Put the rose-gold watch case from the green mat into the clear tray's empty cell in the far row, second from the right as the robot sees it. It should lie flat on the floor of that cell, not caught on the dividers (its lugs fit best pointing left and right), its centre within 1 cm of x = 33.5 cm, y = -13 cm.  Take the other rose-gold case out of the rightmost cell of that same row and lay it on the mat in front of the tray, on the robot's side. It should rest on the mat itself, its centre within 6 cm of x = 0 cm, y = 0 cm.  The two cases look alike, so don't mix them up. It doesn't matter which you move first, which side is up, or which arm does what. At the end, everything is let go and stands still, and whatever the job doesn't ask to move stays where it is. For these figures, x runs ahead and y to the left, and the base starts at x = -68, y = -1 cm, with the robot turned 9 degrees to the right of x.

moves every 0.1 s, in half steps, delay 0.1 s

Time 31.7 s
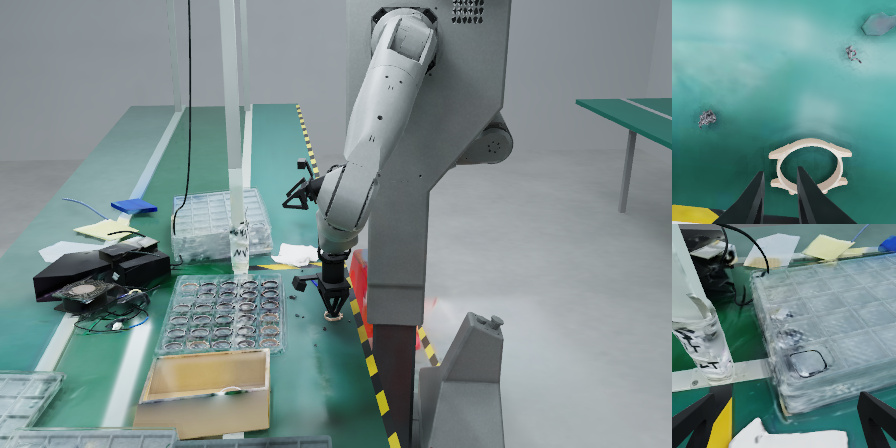C520 R460676783409540508509500600089e614628765 L496719671500600500474500597020e509610578 E500542

L504498500
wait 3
L504502500
L508506497
L510508497
L506510500
L502512502
L498510502e512508505
L498508502e514506503
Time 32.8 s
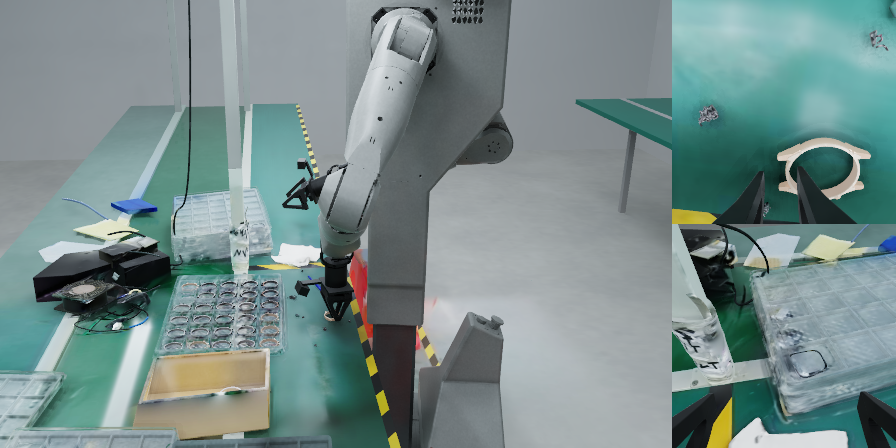C520 R460676783409540508509500600089e614628765 L498722671501600500474500597020e510611579 E500542

L504508502
L504508500
L500506500
L500500500
hold
L500498500
L500496500
hold
L496496498
L492494499
L494496499
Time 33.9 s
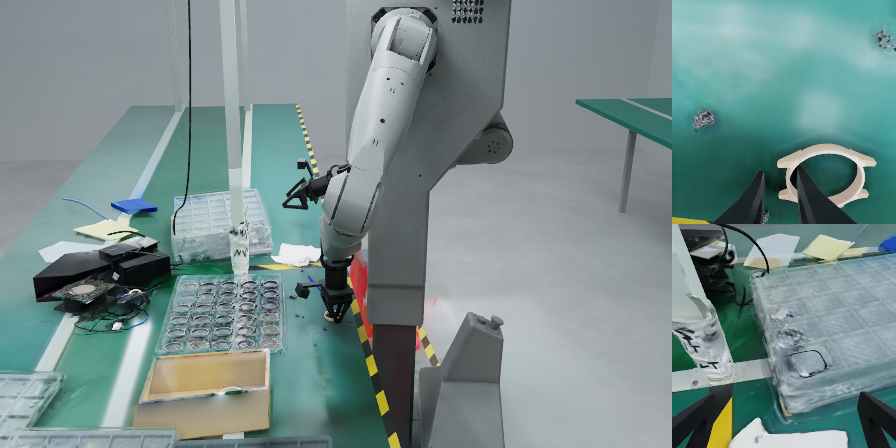C520 R460676783409540508509500600089e614628765 L498723671501600500474501597020e512612579 E500542

L494498499
L496498498500500500480
L494498499500500500480
L494496500500500500493
L494496500500500502494
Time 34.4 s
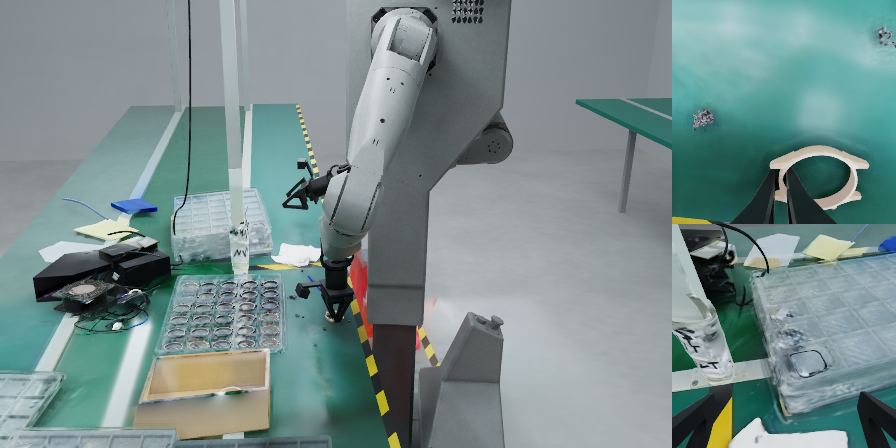C520 R460676783409540508509500600089e614628765 L498723671502600500474501597008e511611579 E500542

L496498500500500502494
L496486500
L494472500500502500494
L492442501500508500494
L486418499500510502494
L448418504500512504494e387426493
L413418511500512506494e380426502
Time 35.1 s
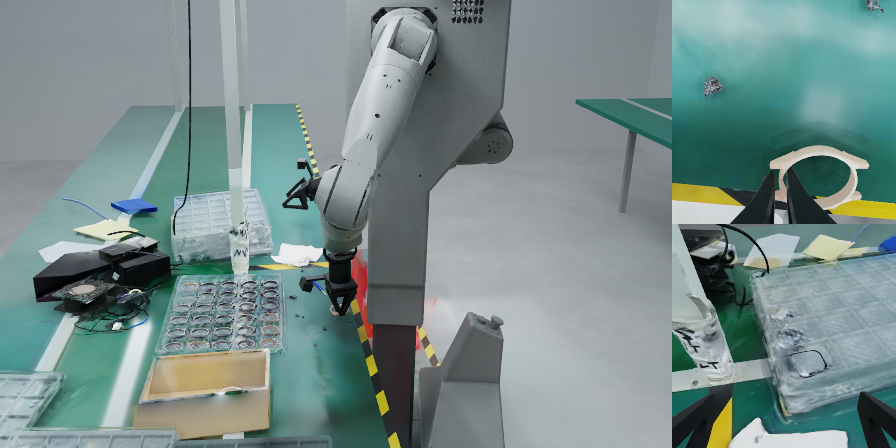C520 R460676783409540508509500600089e614628765 L501716671504600500479501598008e506608578 E500542

L391420515500512506494e380428508
L405432512500510506494e400438508
L395446517500510504494e405448516
L381458520500512504494e411458521
L372468527500512504494e420470529
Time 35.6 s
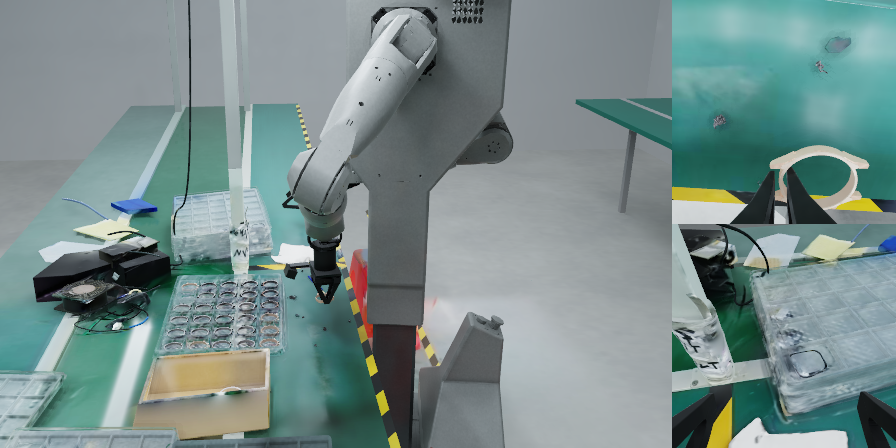C520 R460676783409540508509500600089e614628765 L489709673504600500484500599008e493601579 E500542

L394476523500508506494e444480523
L405484520500506506494
L427494516500508502494
L429500514500508500494
L443496513
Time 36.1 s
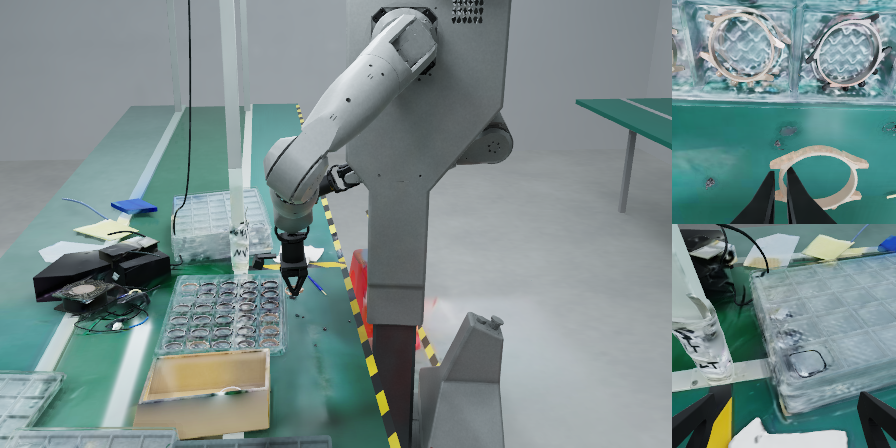C520 R460676784409540508509500600089e614628765 L469707676503600500491501600008e482598584 E500542

L433490518
L431494518500502502494
L419496519500504502494
L437490517e485504517
L437490517e487506517
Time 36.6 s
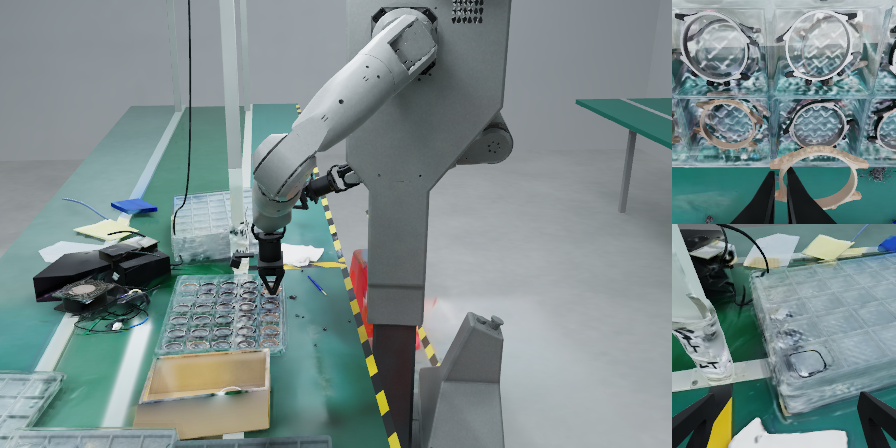C520 R460676784409540508509500600089e614628765 L452706681502600500493500600008e476599589 E500542

L439496517
L433504512
L447496514
L435490517
L429492518
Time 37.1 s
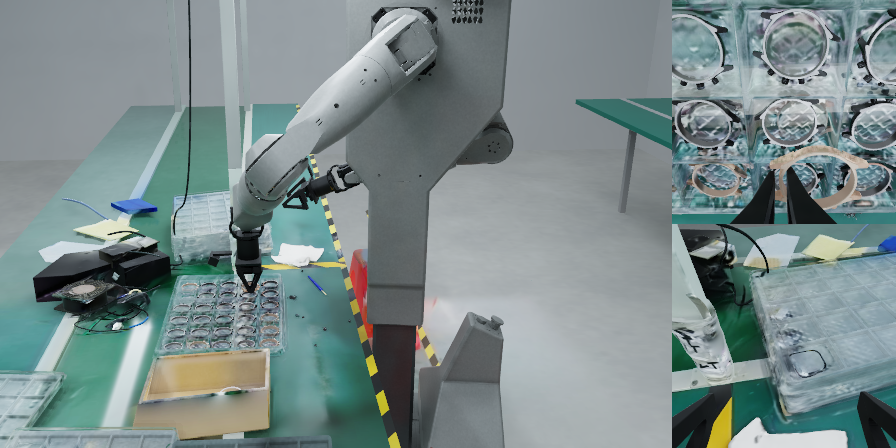C520 R460676784409540508509500600089e614628765 L440706683502600500494500600008e471600594 E500542

L419494519
L439490519e486508523
L439490519e488510523
L439496517
L433504512
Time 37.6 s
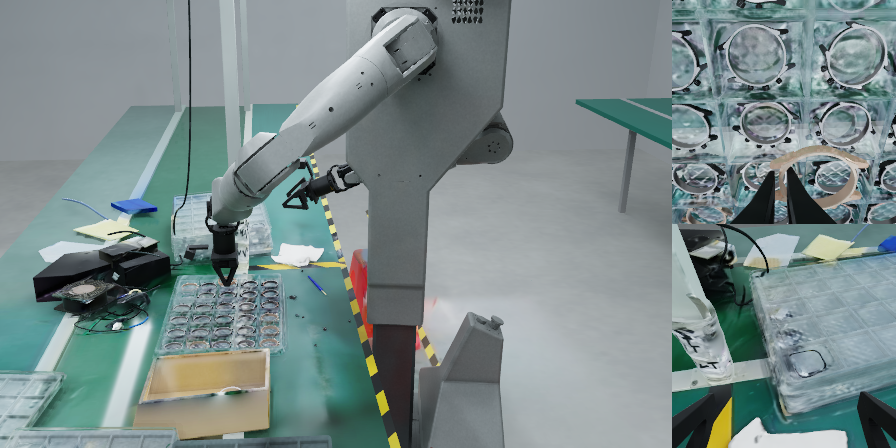C520 R460676784409540508509500600089e614628765 L423706686502600500493500600008e467601600 E500542

L449496516
L439488519
L429490520e487514535
L423498517
L449500516
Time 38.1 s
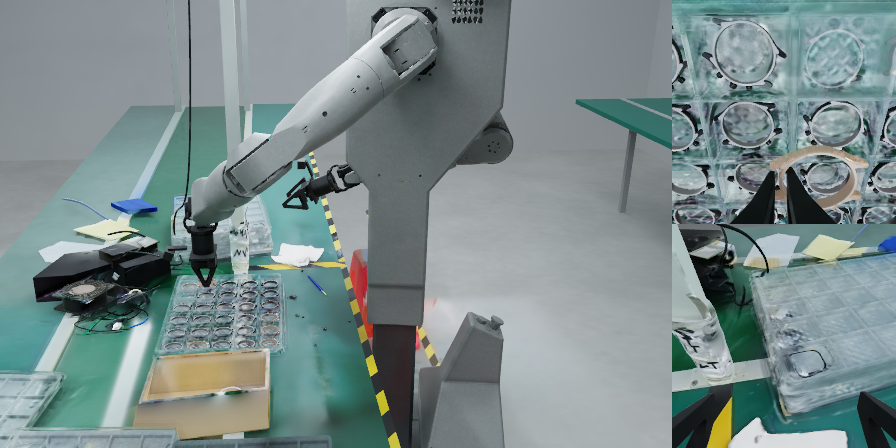C520 R460676784409540508509500600089e614628765 L407705690501600501493499600008e463604608 E500542

L469510513
L467508511
L463506509e504526528
L469502511e508526525
L481508510
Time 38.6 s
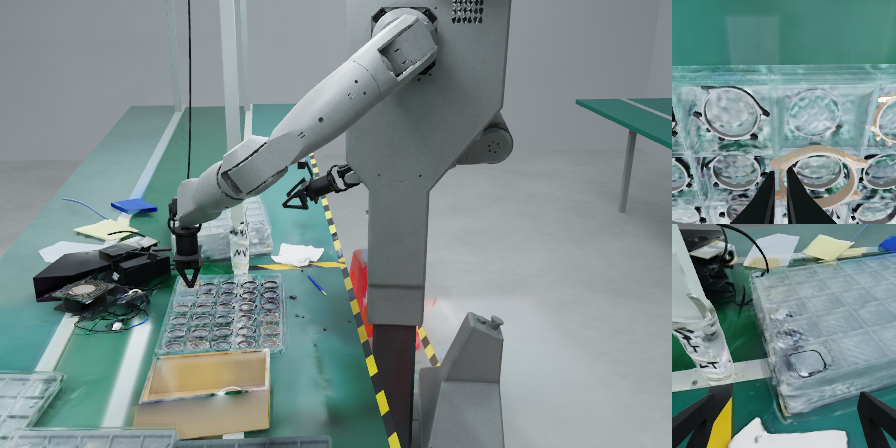C520 R460676784409540508509500600089e614628765 L397706693500600501493499600008e461607614 E500542

L496514504
L494506502
L492502505
L492506503
L494510502e509514511
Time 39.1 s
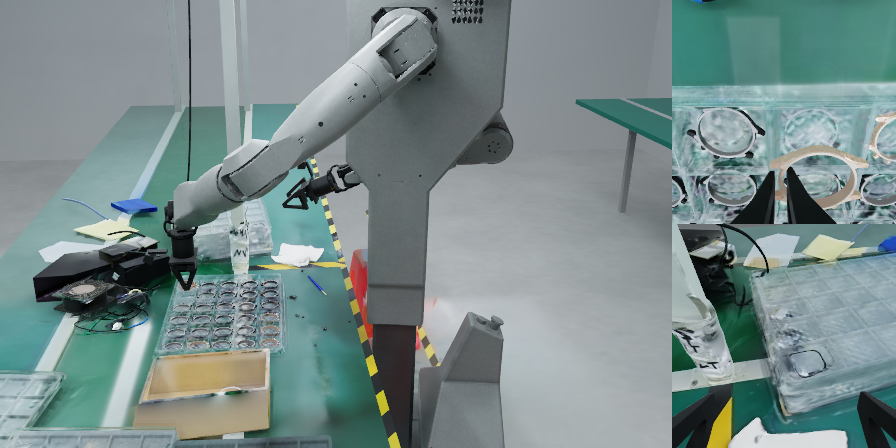C520 R460676784409540508509500600089e614628765 L397710692502600500493500600008e461609617 E500542

L496510502e511516509
L504510502
L504504502
hold
L496494502
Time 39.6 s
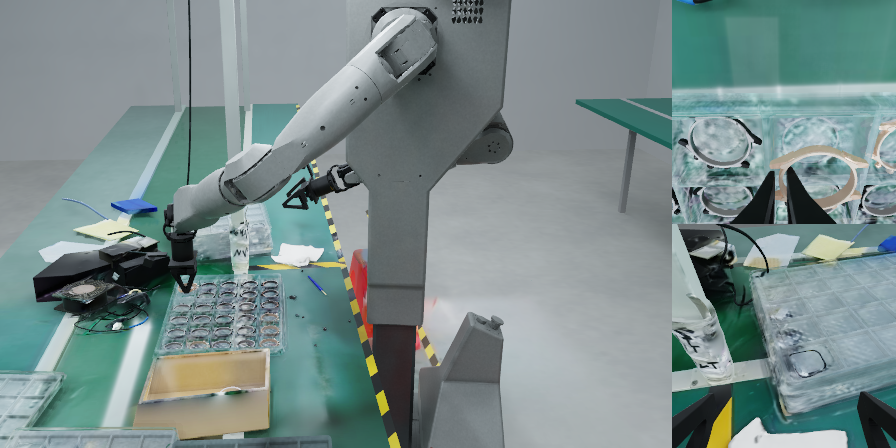C520 R460676784409540508509500600089e614628765 L397712693502600500493500600008e462612619 E500542

L496496502
L496496500
L498496500
L498494500
L498494500
L496496500
L496496500
L498496500
L498496500
L498496500
L498496500
L498496500
L498496500
hold
L498502502
L496508502
L494510502
L494510504
L496512502
L498512502500502500494
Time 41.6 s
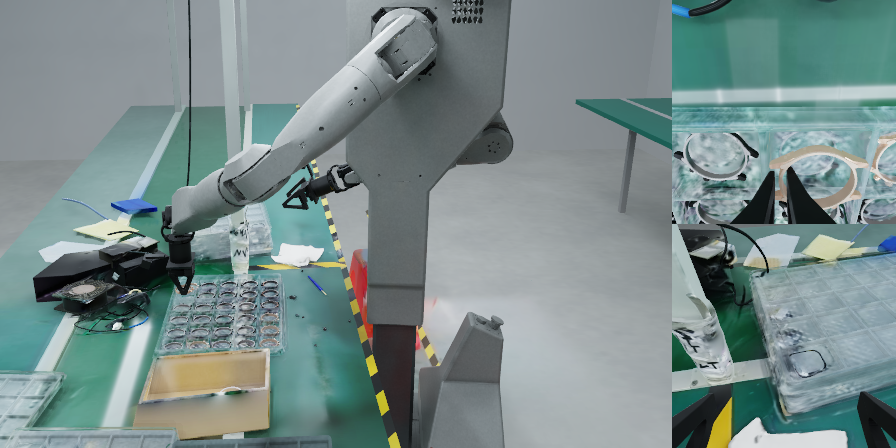C520 R460676784409540508509500600089e614628765 L395714693501600500493500600008e462612621 E500542

L502514502
L504516502e511514509
L504514502e511516509
L508516501
L506516499
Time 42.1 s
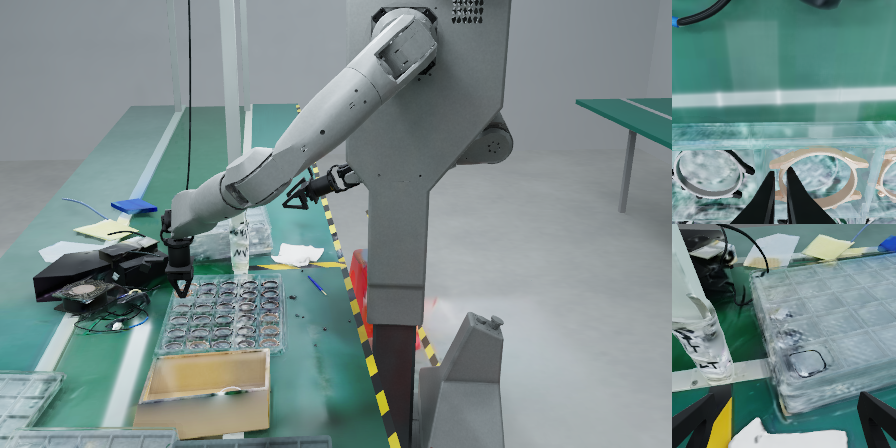C520 R460676784409540508509500600089e614628765 L395717693501600500494500600008e463614623 E500542

L502512500
L504510500
L504510502
L504510502
L504510502
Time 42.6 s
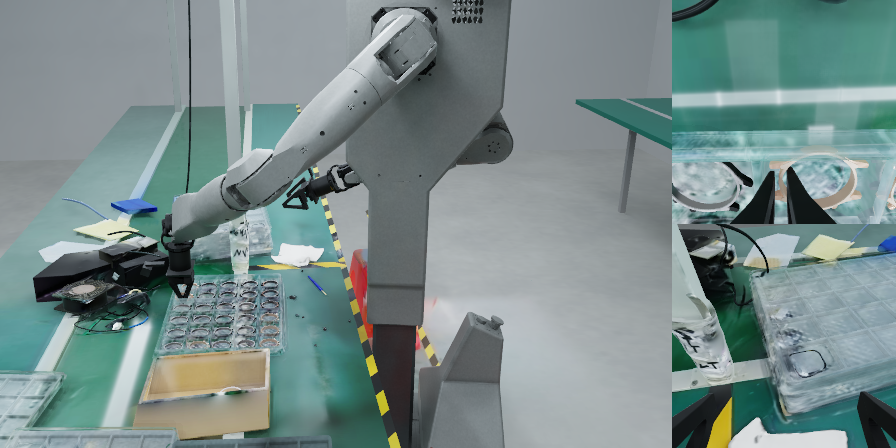C520 R460676784409540508509500600089e614628765 L395720693501600500494500600008e463615624 E500542

L504510502
L504510500
L500500500
hold
hold
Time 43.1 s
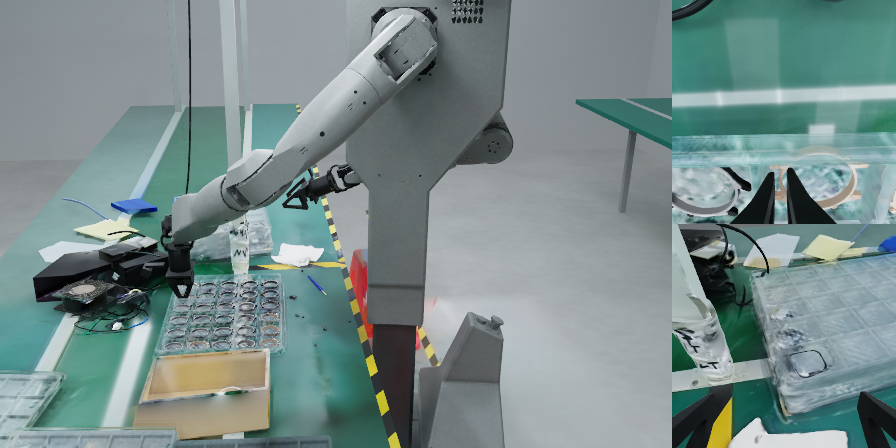C520 R460676784409540508509500600089e614628765 L395720693501600500494500600008e463616625 E500542

hold
L500502498500500500514
L500502500500500500506
hold
L504500498
L504500496
L502502496
L503500490
L502496480
L501490484
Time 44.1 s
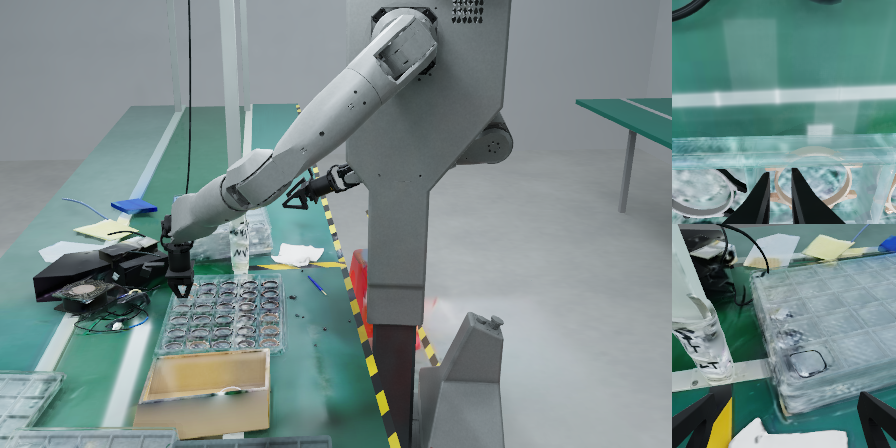C520 R460676784409540508509500600089e614628765 L395720694501600501494499600013e463615624 E500542

L501486484
L499472486496506504500
L499460488497512508500
L498446500499516512500
L497436516499516512500
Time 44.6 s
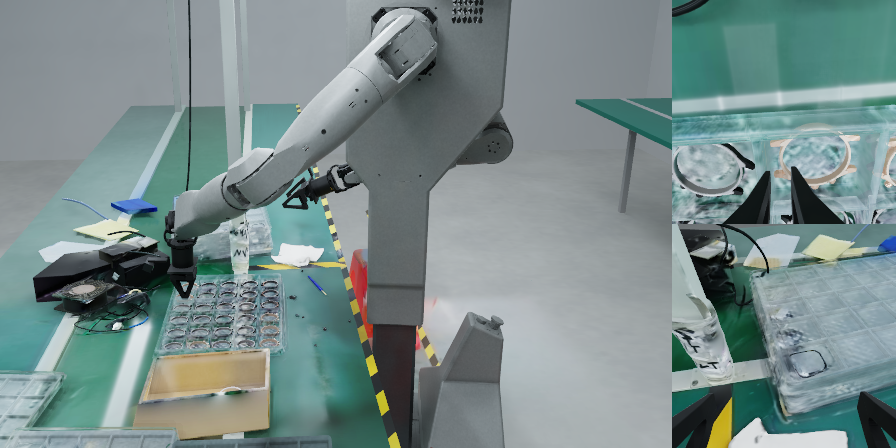C520 R460676784409540508509500600089e614628765 L396714693497600501502499600013e463614621 E500542

L506454544501516512500
L509474561501514510500
L515488561500512506500
L513498559500508504500
L506502548
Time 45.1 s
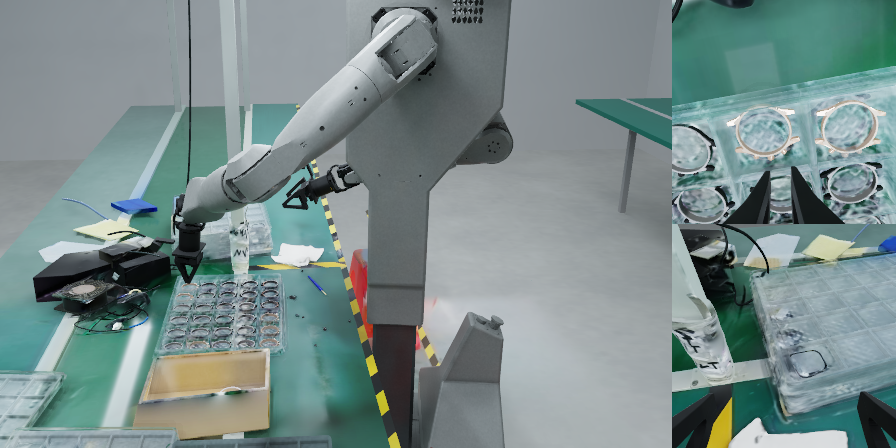C520 R460676784409540508509500600089e614628765 L398708705490599502512499599013e462612621 E500542

L501506538
L504506526
L501510514
L497514508e491496517
L494514504e491496515
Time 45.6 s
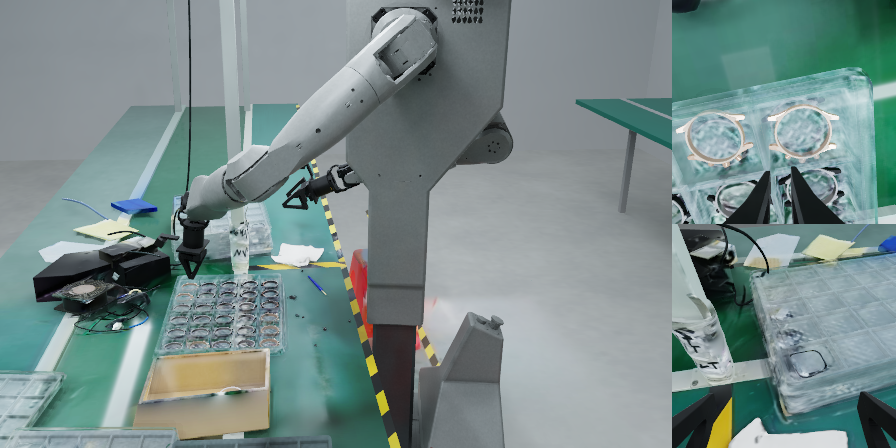C520 R460676784409540508509500600089e614628765 L398711710489599501512500599013e460614627 E500542

L492510505
L487500511
L489502507
L488504503
L492500501
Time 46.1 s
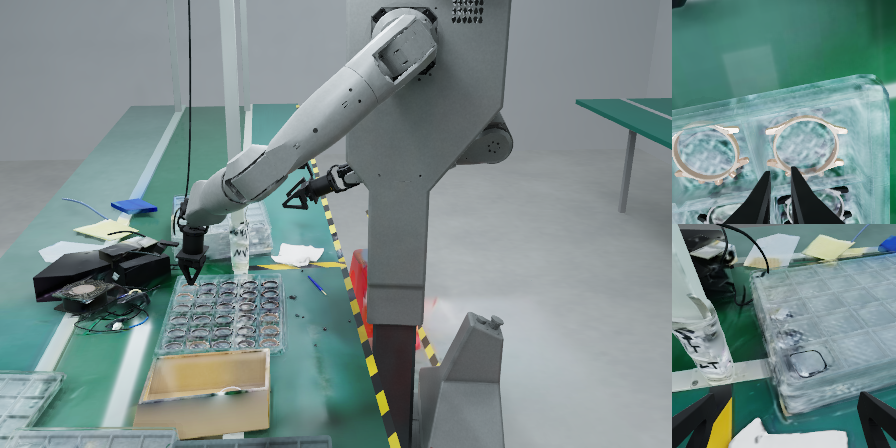C520 R460676784409540508509500600089e614628765 L397715711489599501512500599013e460615630 E500542

L496496500
L498494502
L498494502
L498494502
L498494502
L500496500
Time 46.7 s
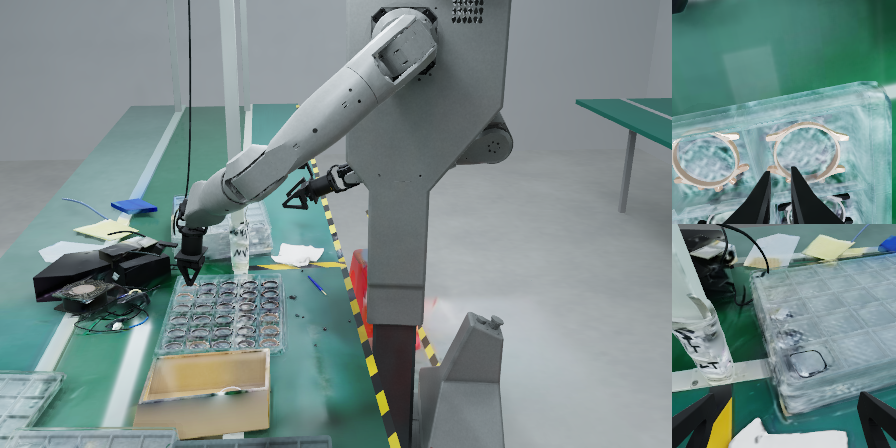C520 R460676784409540508509500600089e614628765 L396715711489599501512500599013e460615630 E500542

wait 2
L498496498
L498496498
hold
L498502496
L496508494
L495510492
L498512494
L502514500
L504512502
L500500500
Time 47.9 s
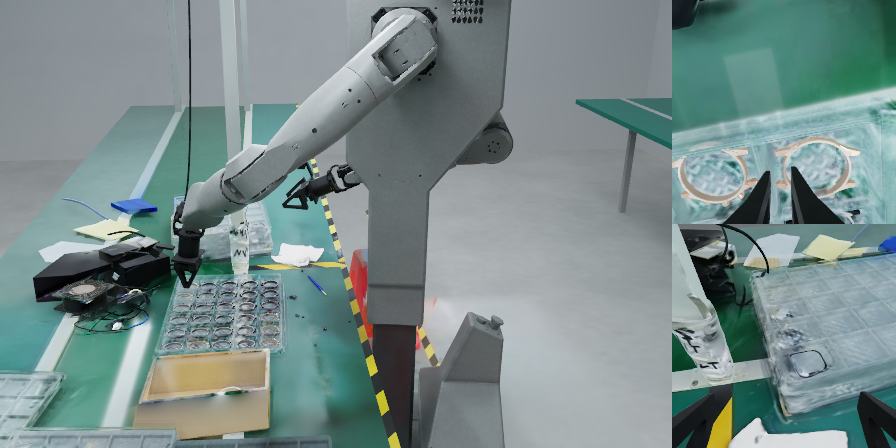C520 R460676784409540508509500600089e614628765 L394716710489599501512500599013e460615631 E500542

L500500500
hold
L504504500
L502494500
L502486500
L508476501
L515470507
L506484503
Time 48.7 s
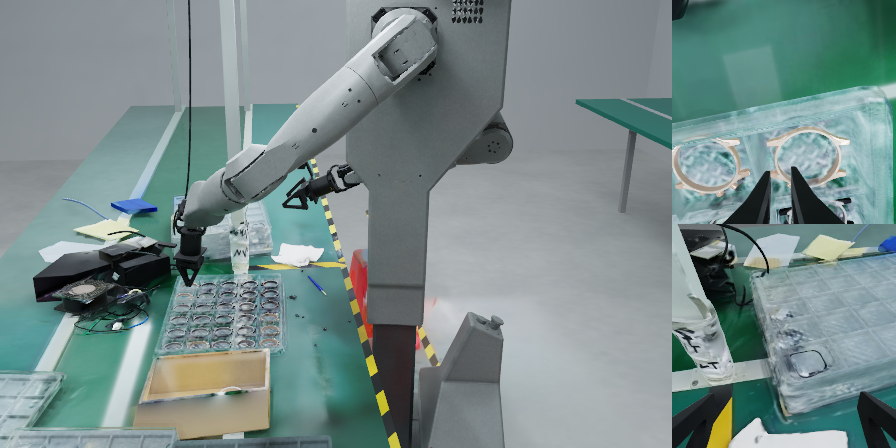C520 R460676784409540508509500600089e614628765 L396714712490599501513500599013e459615630 E500542

L498500500
L498508498
L500506498
L502502504
L502500504
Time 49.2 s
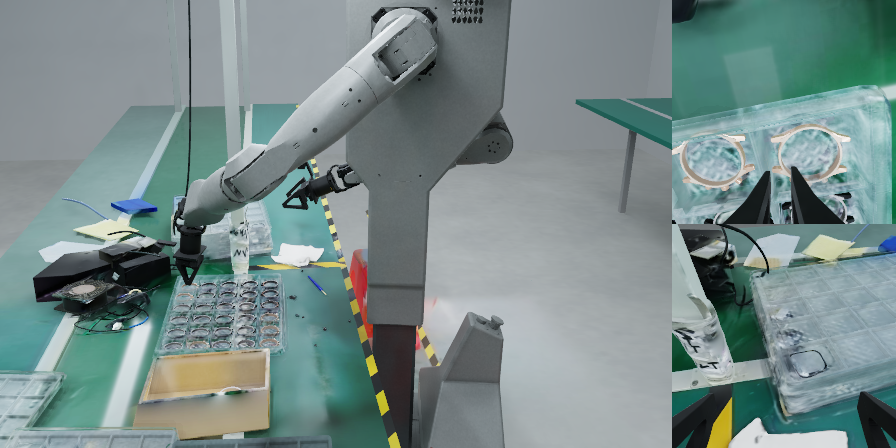C520 R460676784409540508509500600089e614628765 L395714711489599501512500599013e459614630 E500542

hold
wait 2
L500504500
L498510500
L500508500
L502510500
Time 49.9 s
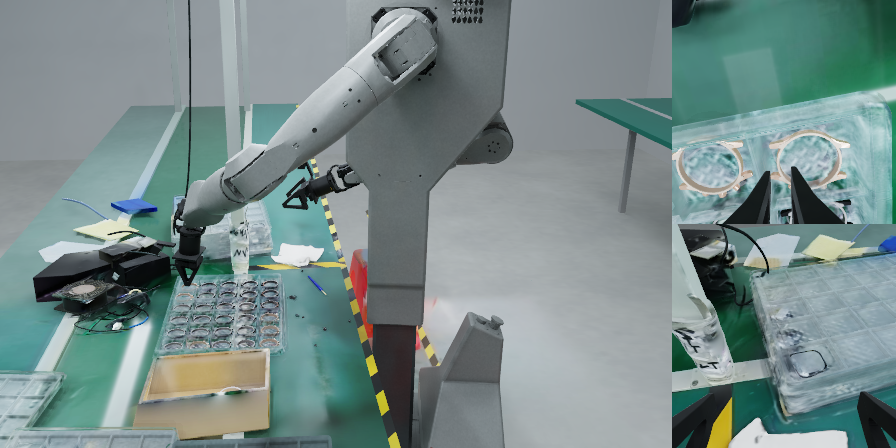C520 R460676784409540508509500600089e614628765 L395715711489599501512500599013e459615631 E500542

L504514502
L504512500
L506512500
L504512500
L504512500
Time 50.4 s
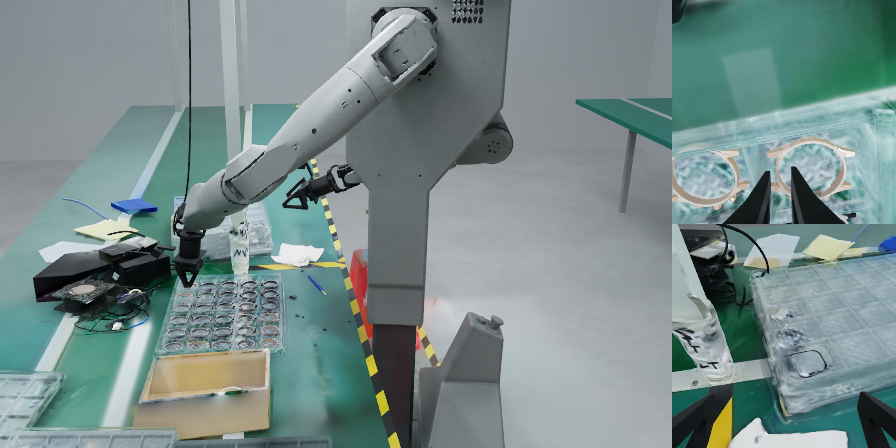C520 R460676784409540508509500600089e614628765 L394718711489599501512500599013e460615632 E500542

L504510500
L504510500
L504512498
L504512498500502498505
L506512498
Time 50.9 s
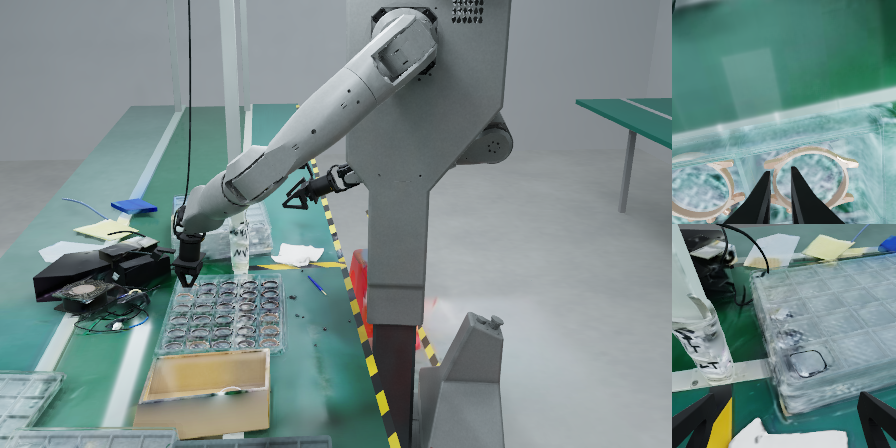C520 R460676784409540508509500600089e614628765 L394720712489599502513499599014e460616633 E500542

L500500500
L500500500
L502500500
hold
hold
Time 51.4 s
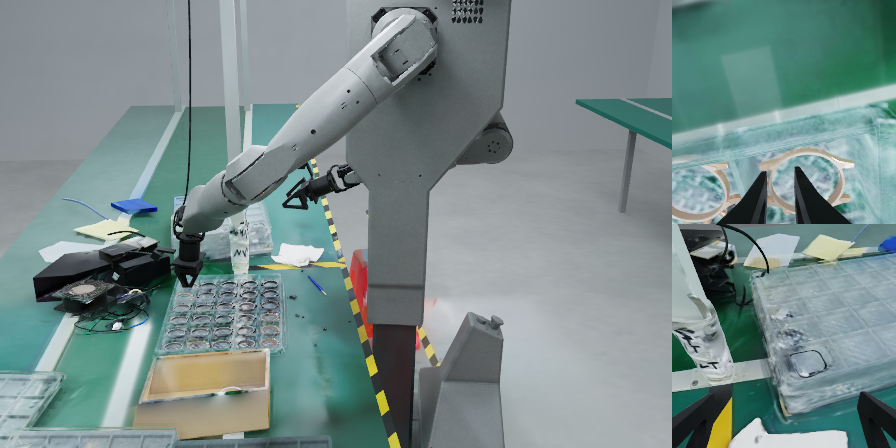C520 R460676784409540508509500600089e614628765 L394720712490599502513500599017e460616634 E500542

hold
L502500498500500500484
L502500498500500500484
hold
L502500504
L502500504
L502500504
L500496500
L498494498
L496482496
L498472498
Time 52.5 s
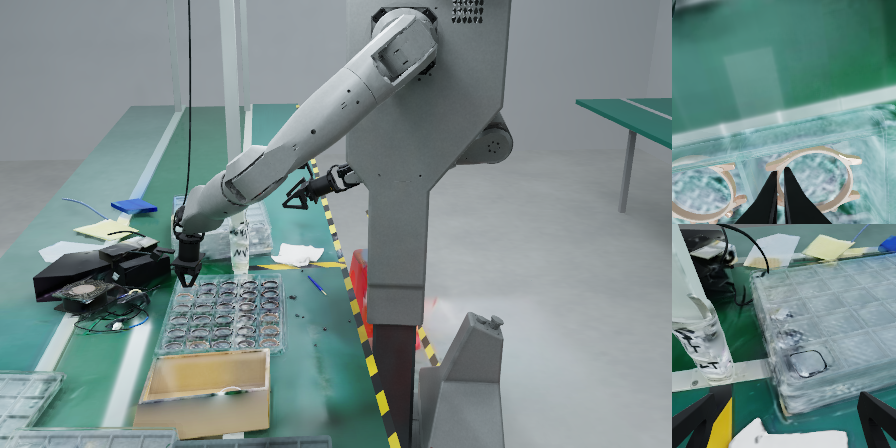C520 R460676784409540508509500600089e614628765 L394719711489599501513500599005e460615633 E500542

L502450496
L504430496
L529438490
L548456478
L560472469
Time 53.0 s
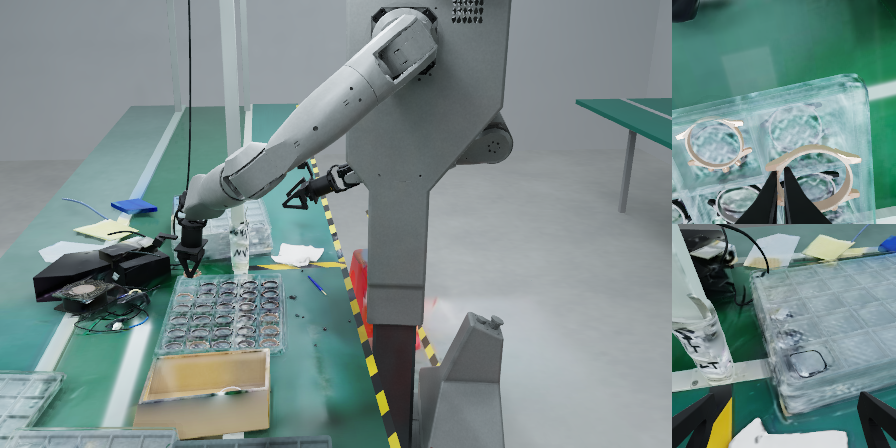C520 R460676784409540508509500600089e614628765 L399707711488599502514499599005e460612625 E500542

L569490464
L574498468
L576498468
L576498468
L570496468
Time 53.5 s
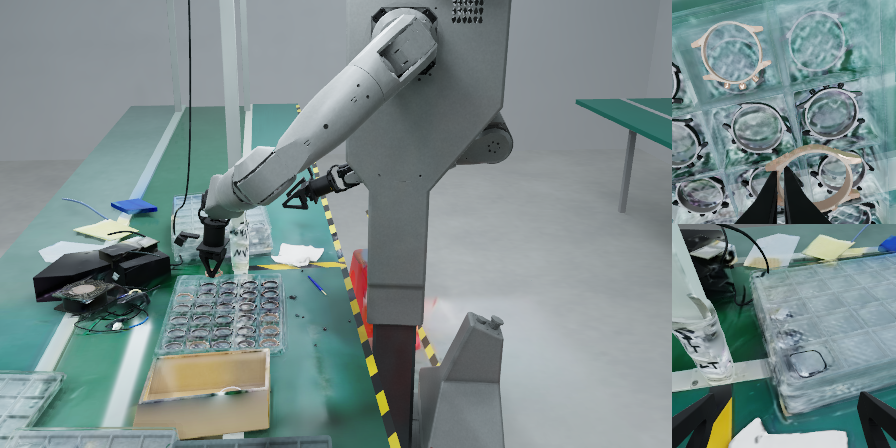C520 R460676784409540508509500600089e614628765 L417707704489599502514499599005e466611612 E500542

L566494468
L560488471
L560486471
L560488471
L564492469
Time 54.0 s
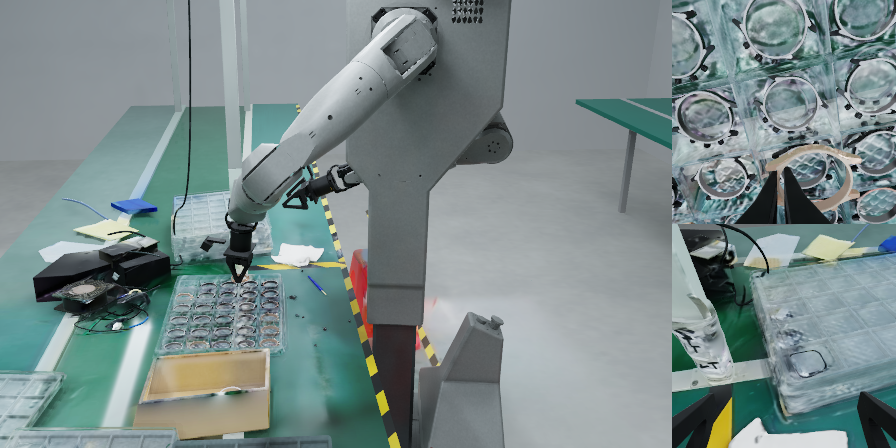C520 R460676784409540508509500600089e614628765 L435707697490599502513499599005e470607602 E500542

L564492471
L564492471
L562490471e525486464
L562490471
L564492471
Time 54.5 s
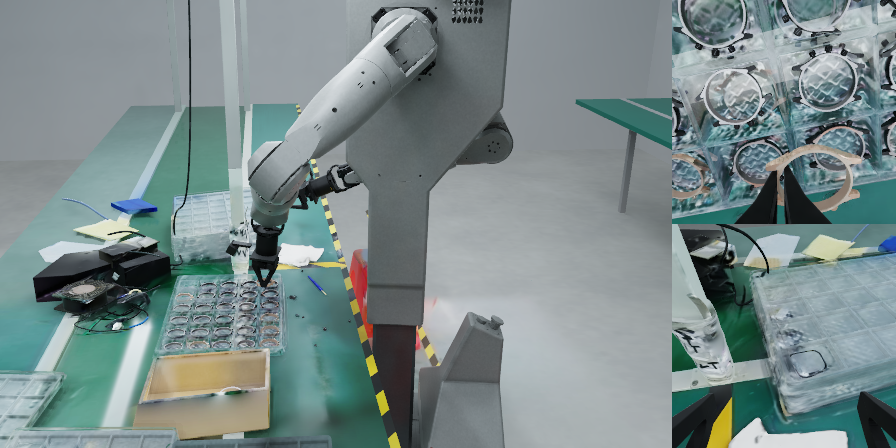C520 R460676784409540508509500600089e614628765 L453707690490600502513499599005e474603594 E500542

L564492473
L564492473
L564494473e530490469
L560502473e540502471
L564514473
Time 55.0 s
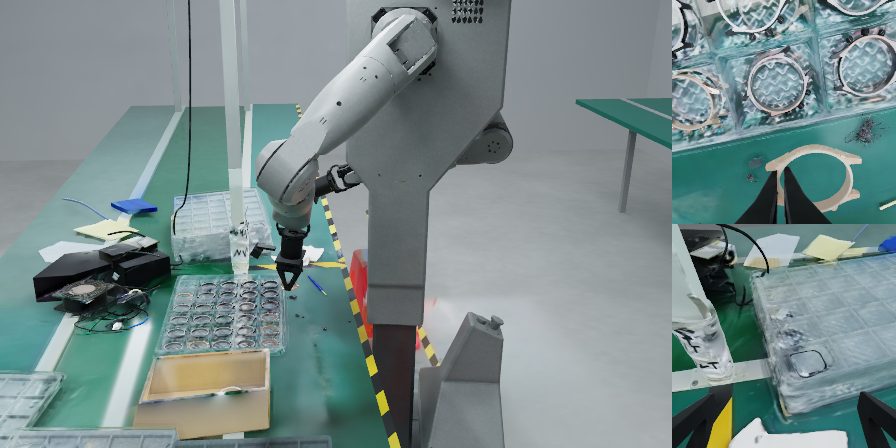C520 R460676784409540508509500600089e614628765 L468707684488599503514499599005e480602588 E500542

L568518474
L551512482
L529518488
L515524493
L510524495e546528494
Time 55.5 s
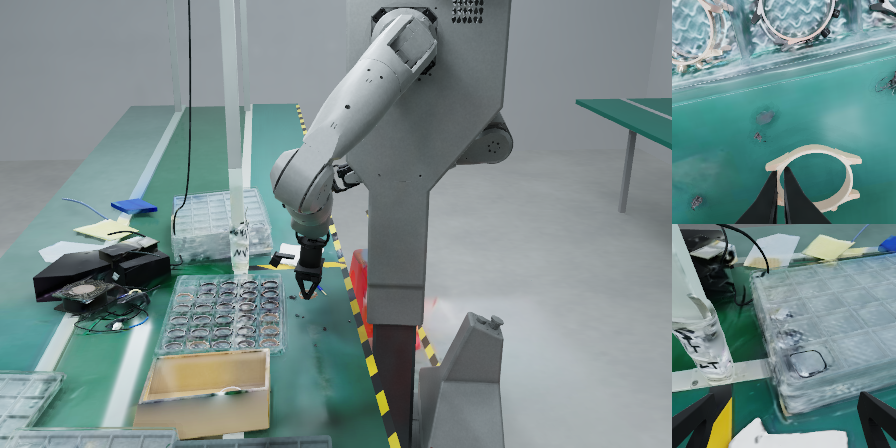C520 R460676784409540508509500600089e614628765 L478712680489599501513500599005e488605585 E500542

L512520497e555530491
L520520494e555528491
L531522487
L523514488
L504508496e536514495
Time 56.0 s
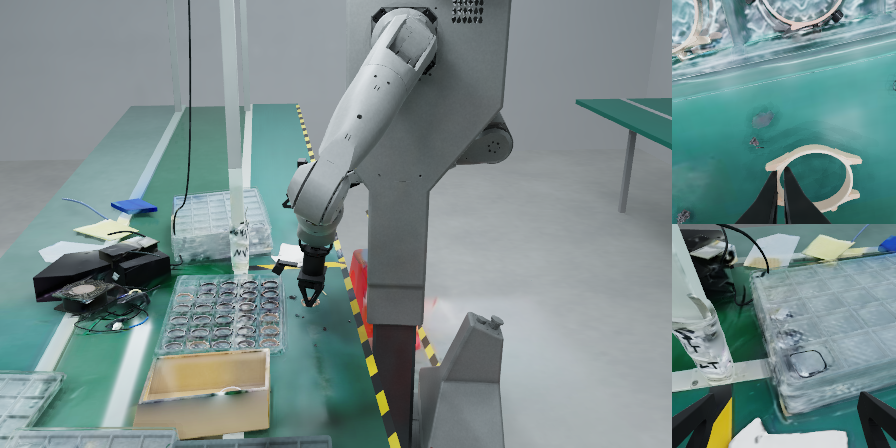C520 R460676783409540508509500600089e614628765 L482717680491600502513500599005e496610584 E500542

L492506501e542520497
L506516496e542520499
L529520490
L518508495
hold
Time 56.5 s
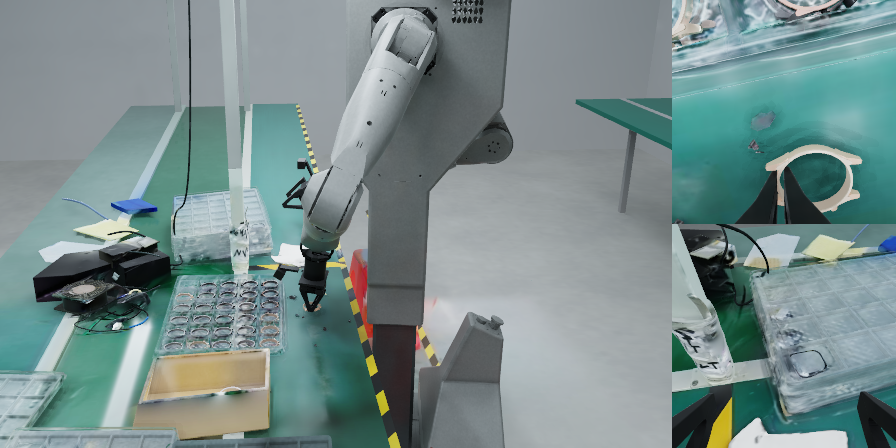C520 R460676783409540508509500600089e614628765 L482720680490600502513499599004e501614584 E500542

L492494499
L494494499
L496496500
L496496500
hold
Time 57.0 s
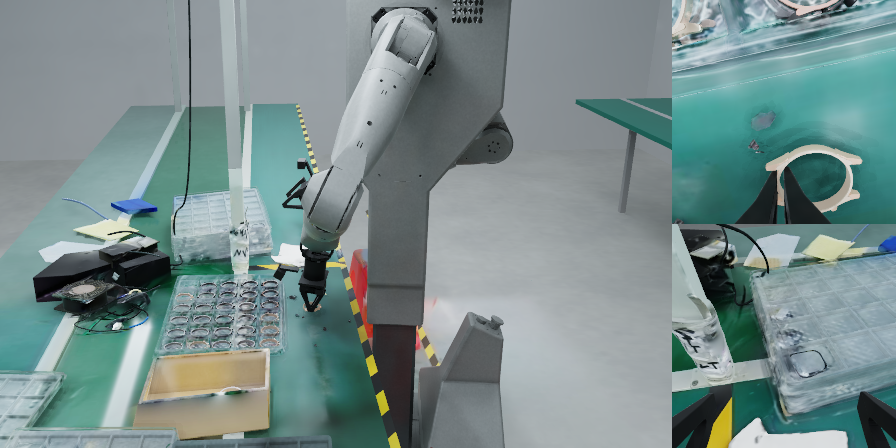C520 R460676783409540508509500600089e614628765 L481720680490599502513499599004e501614584 E500542

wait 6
L500504500
L500510500
L502508500
L504506502e522510500
L504506504e526512500
L514512501
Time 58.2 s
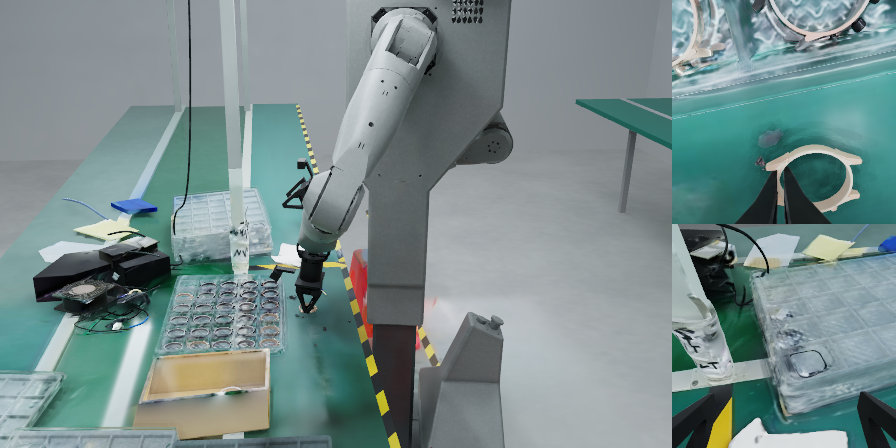C520 R460676783409540508509500600089e614628765 L476720679487599502513500599004e502615584 E500542

L526518498
L512512501
L506510501
L506508501
L500500500
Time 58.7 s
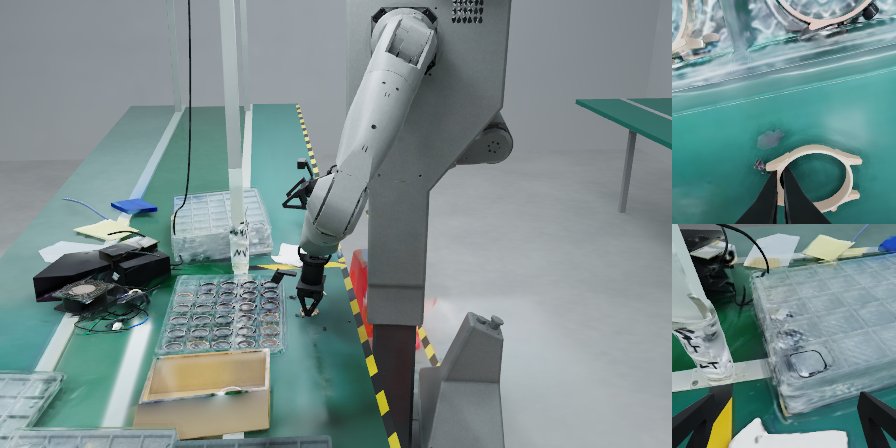C520 R460676783409540508509500600089e614628765 L479722679489599501513501599004e504616585 E500542

hold
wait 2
L504502500500500500514
L502502500500500500514
L502502500500500500511
L501500494
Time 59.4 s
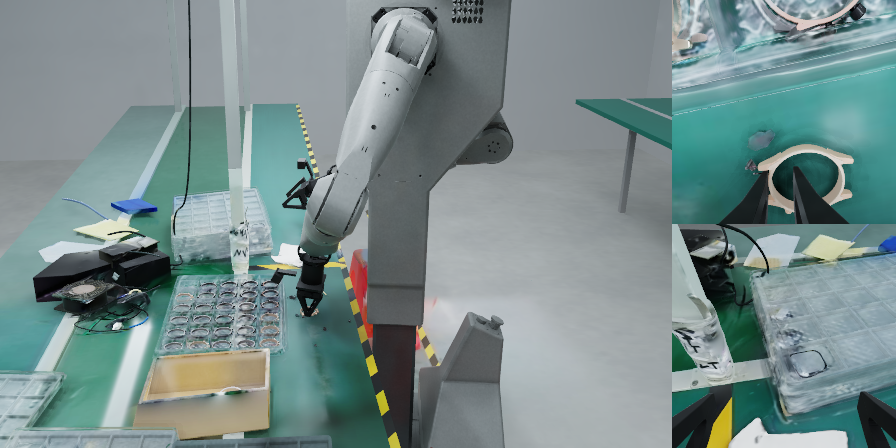C520 R460676783409540508509500600089e614628765 L479722680490599503514499599017e504616585 E500542

L500500494
L500500494
hold
L502490496
L500478498
L502446498500500500524
L502420502500500500524
L490396501500500502513e375388494
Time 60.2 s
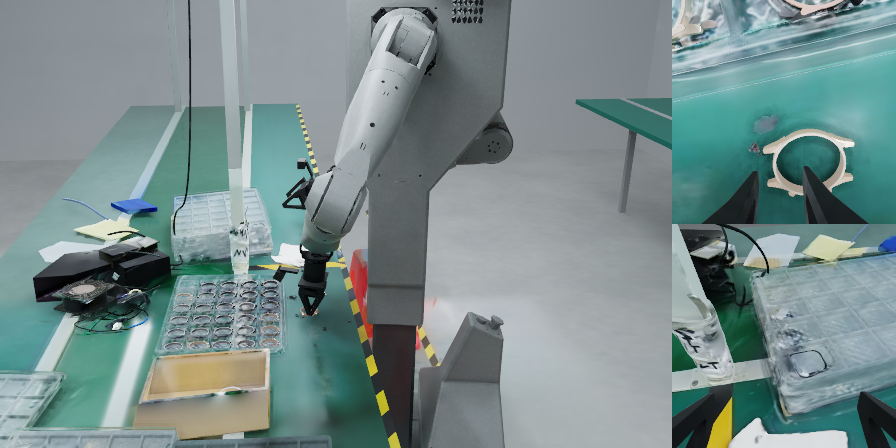C520 R460676783409540508509500600089e614627765 L483720679491600502514500599039e501611584 E500542

L476370500e397372488
R500494500 L478376498e417374493
R498488500 L482396496e441398489
R498486500 L487432493e461434491
R498486498e502496500 L486462499e481470492
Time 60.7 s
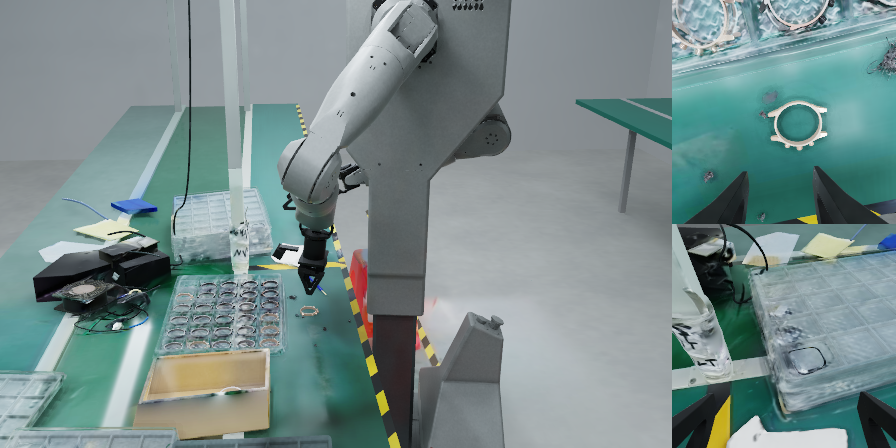C520 R460678784409541508509500600089e612622765 L480702679490599501514500599040e490597583 E500542

R498490498e506508500 L492484503e495496490
R498494498e506516500 L504494504e499508490
R498496498e506518500 L506498503e501510490
R498496498e506518500 L506496503e501510490
R498496498e506518500 L506498501e501510490
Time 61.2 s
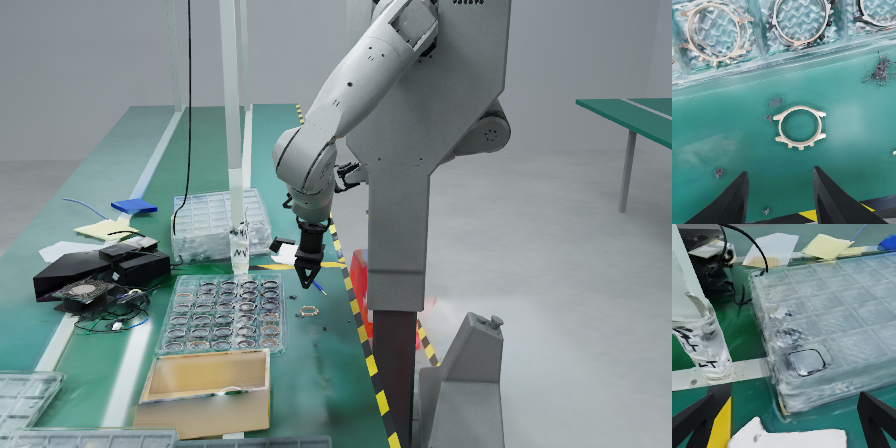C520 R460677784409540508509500600089e612620765 L479700679489599501514500599040e488593584 E500542

R498496500e506518500 L504498502e501510490
Re506518500 L504498502e501510490
Re506518500 Le501510490
Re506518500 Le501510490
Re506518500 Le501510490
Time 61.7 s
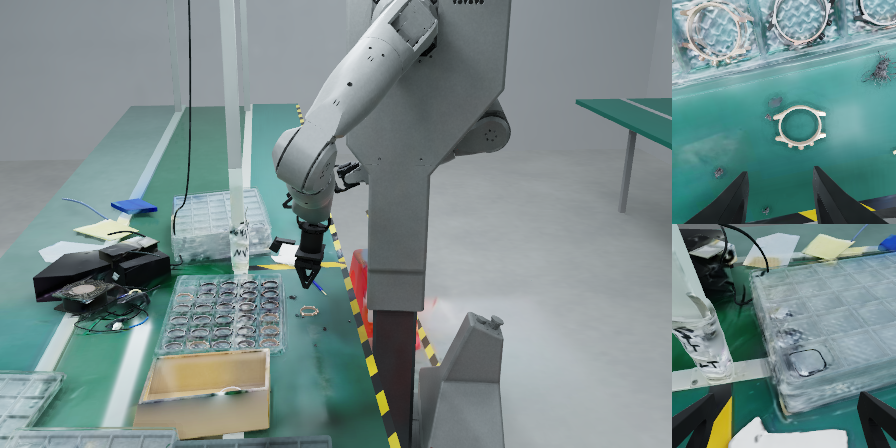C520 R460677784409540508509500600089e612620765 L479700679489599501514500599040e487593584 E500542

Re506518501 Le501510490
Re506518501 Le501510488
Re508518501 Le501510488
Re508518501 Le501510488
Re508518501 Le501510488
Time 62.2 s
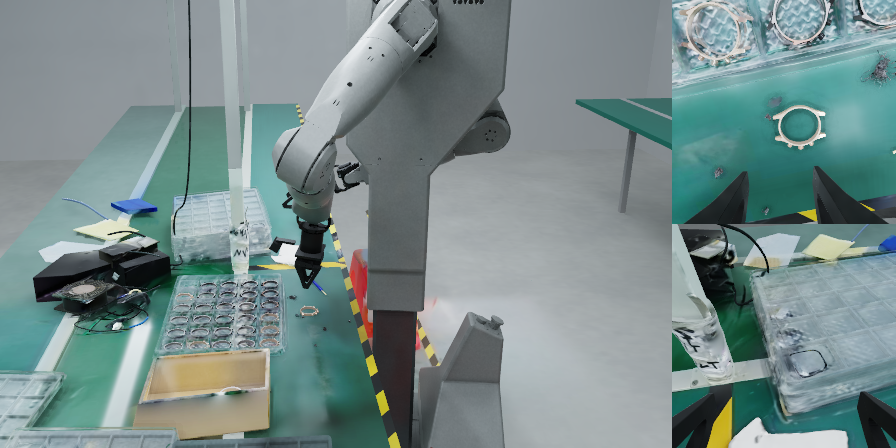C520 R460677784409540508509500600089e611620765 L479700679489599501514500599040e487593584 E500542

Re508518501 Le501510488
Re508518501 Le501510488
Re508518499 Le501510488
Re508518499 Le501510488
Re508518499 Le501510488
Re508518501 Le501510488
done
